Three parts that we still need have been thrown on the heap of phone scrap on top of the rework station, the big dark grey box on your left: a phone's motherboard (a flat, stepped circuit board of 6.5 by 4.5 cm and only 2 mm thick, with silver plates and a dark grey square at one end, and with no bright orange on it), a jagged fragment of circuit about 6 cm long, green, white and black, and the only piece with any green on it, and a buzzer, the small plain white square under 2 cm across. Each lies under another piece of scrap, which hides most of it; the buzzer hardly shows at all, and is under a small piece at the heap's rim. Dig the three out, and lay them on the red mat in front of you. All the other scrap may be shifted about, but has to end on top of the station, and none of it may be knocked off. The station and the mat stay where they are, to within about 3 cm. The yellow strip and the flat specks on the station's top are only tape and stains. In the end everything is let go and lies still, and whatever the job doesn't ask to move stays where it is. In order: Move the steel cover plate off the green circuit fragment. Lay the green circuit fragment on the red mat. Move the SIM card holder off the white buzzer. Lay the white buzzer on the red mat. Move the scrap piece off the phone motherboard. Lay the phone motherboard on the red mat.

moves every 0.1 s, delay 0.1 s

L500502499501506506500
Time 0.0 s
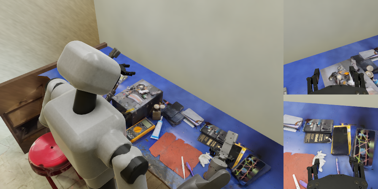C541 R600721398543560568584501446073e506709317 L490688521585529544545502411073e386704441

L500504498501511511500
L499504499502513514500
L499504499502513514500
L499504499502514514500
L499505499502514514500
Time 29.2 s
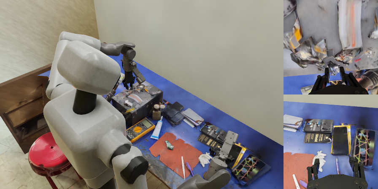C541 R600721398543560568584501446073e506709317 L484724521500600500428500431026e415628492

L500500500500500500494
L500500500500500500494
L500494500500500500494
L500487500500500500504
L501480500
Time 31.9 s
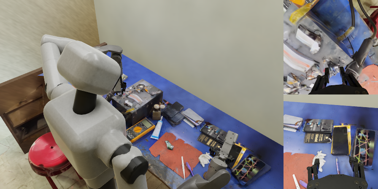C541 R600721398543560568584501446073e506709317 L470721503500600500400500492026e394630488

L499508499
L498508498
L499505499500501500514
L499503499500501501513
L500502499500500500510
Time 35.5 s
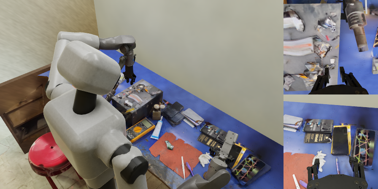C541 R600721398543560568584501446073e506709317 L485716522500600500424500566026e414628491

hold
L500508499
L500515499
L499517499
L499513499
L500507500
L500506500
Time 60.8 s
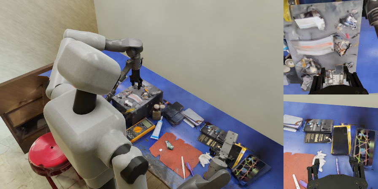C541 R600721398543560568584501446073e506709317 L495716513500600500428500569044e422624491

L510500477
L509500477
L512500472500499500500
L511500475
L511499476
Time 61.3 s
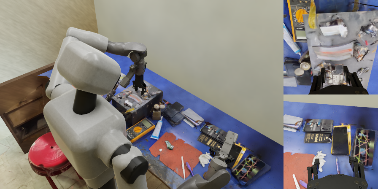C541 R600721398543560568584501446073e506709317 L501717500500600500427500568044e426622490

L513499470500499500500
L512499474
L511500475
L514501471500499500500
L512500474
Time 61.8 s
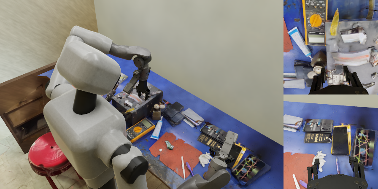C541 R600721398543560568584501446073e506709317 L506717488500600500426500567044e431620489

L511503475
L513505470500499500500
L510505474
L510506475
L512509471500499500500e522497491
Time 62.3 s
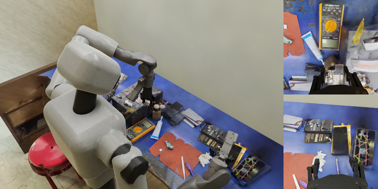C541 R600721398543560568584501446073e506709317 L512718475500600500425500566044e439619486

L510508474e520495491
L510510477
L512513473500499500500
L510511475
L511511476
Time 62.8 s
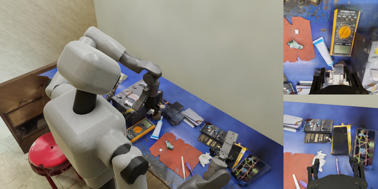C541 R600721398543560568584501446073e506709317 L517723462499600500424499565044e449619482

L514514473500499499500
L510512475
L510512475499499500500
L513514472
L510512475
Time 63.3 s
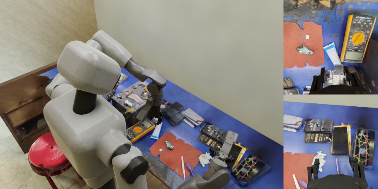C541 R600721398543560568584501446073e506709317 L523729451500600500423499563044e458622479

L510512475499499499500
L513514472
L510511475
L511511476500499500500
L513514472
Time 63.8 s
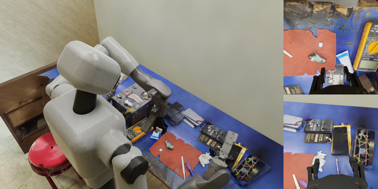C541 R600721398543560568584501446073e506709317 L528735439500600500422500562044e467627473

L509512475
L510512476
L513514473499499500500
L509512475e512522490
L509513477499499500500e510525491
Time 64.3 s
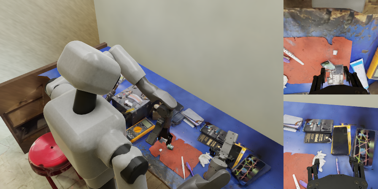C541 R600721398543560568584501446073e506709317 L533741427500600501421500562044e476633465

L512517472499498500500
L509514475
L507515481
L507518485500499500500e506524490
L506520485e505526491
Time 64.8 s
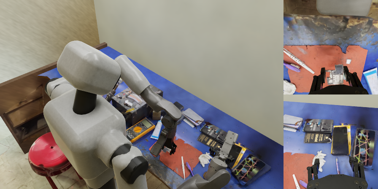C541 R600721398543560568584501446073e506709317 L538748418500600501420500561044e481643459

L503514487
L502512492
L501511497
L499511497
L500509497
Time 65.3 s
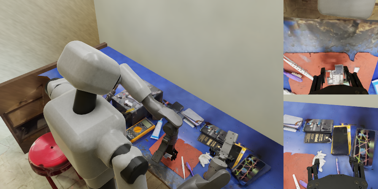C541 R600721398543560568584501446073e506709317 L539755414500600501420499560044e482651456

L500508497
L500508497
L501507498
L500506498
L500504498499499500518
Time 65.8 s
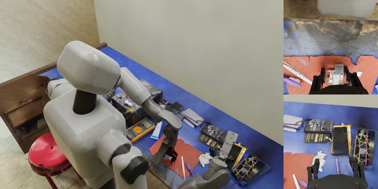C541 R600721398543560568584501446073e506709317 L540759414500600501420499560044e481656456

L500502498499499499518
L501501498500499499513
hold
hold
hold
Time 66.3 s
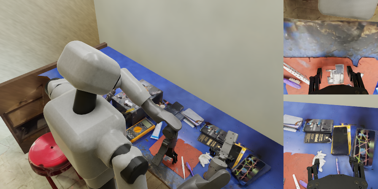C541 R600721398543560568584501446073e506709317 L540760413500600500420500559060e481656456

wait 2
L500489500
L500479500
L501463501500500500512
L501453501500501500512
L503454501500501499509
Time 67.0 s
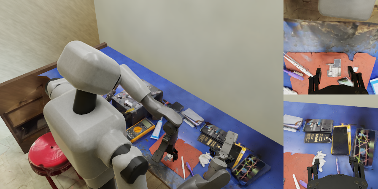C541 R600721398543560568584501446073e506709317 L539750413499600500419499559067e481652458

L503460500
L501477500
L501491500
hold
hold
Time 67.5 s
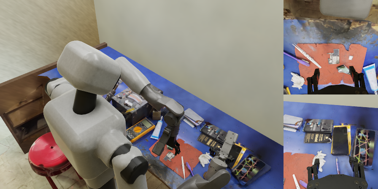C541 R600721398543560568584501446073e506709317 L540737413500600500420500560072e480644460

hold
hold
hold
hold
hold
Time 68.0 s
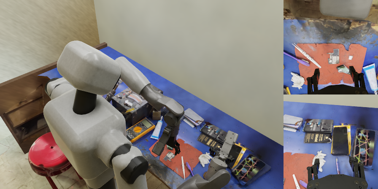C541 R600721398543560568584501446073e506709317 L540737413500600500420500560072e480644461

hold
hold
hold
hold
hold
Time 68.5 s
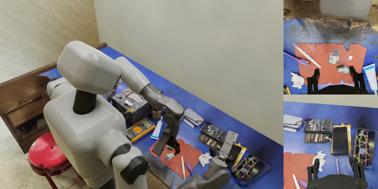C541 R600721398543560568584501446073e506709317 L540737413500600500420500560072e480644461

hold
hold
hold
hold
hold
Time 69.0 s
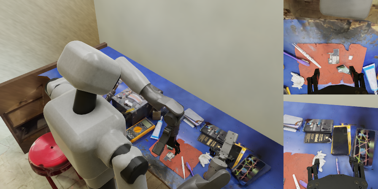C541 R600721398543560568584501446073e506709317 L540737413500600500420500560072e480644461

done
